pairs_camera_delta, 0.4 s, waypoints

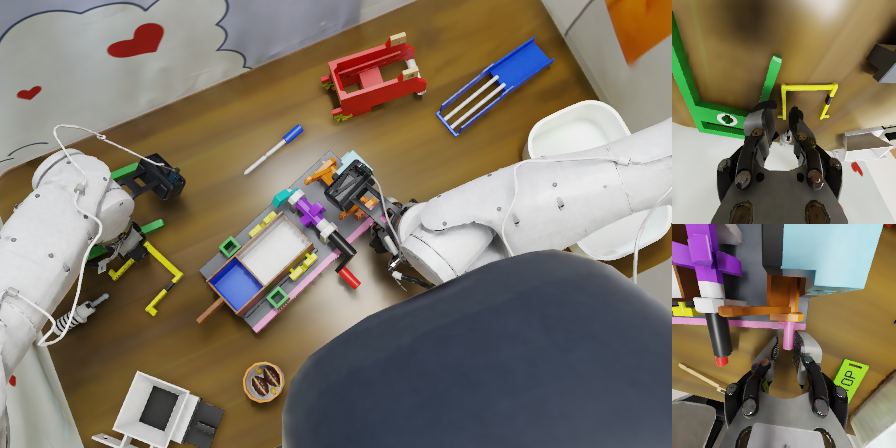R 73 -2 992, -27 -9 96, 68 -73 12, 20. L -321 34 995, -6 27 96, 74 65 -14, 16. Camera 1030, 0 -21 -98

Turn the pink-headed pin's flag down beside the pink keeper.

R: position x=+5 y=-5 z=+1 rotation rx=-11.1 ry=-11.2 rz=+3.6 grip=-1 | L: position x=+0 y=+0 z=+0 grip=-1
